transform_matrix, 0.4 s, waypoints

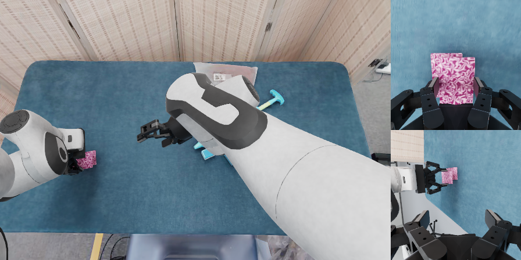R 447 107 217, -14 75 -65, 12 -64 -76, 85. L 434 398 44, -1 0 -100, -98 -22 1, 53. Camera 207 -26 864, 39 1 -92, 2 -100 -1
right matrix: 0.982 0.123 -0.141 0.447 0.187 -0.636 0.748 0.107 0.002 -0.762 -0.648 0.217; gripper: 0.085
left matrix: 0.222 -0.975 -0.005 0.434 -0.975 -0.222 -0.002 0.398 0.001 0.005 -1.000 0.044; gripper: 0.053

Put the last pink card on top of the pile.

right matrix: 0.981 0.131 -0.144 0.446 0.195 -0.631 0.751 0.106 0.007 -0.765 -0.644 0.217
left matrix: 0.224 -0.975 0.008 0.447 -0.975 -0.224 0.006 0.398 -0.005 -0.009 -1.000 0.026; gripper: 0.012
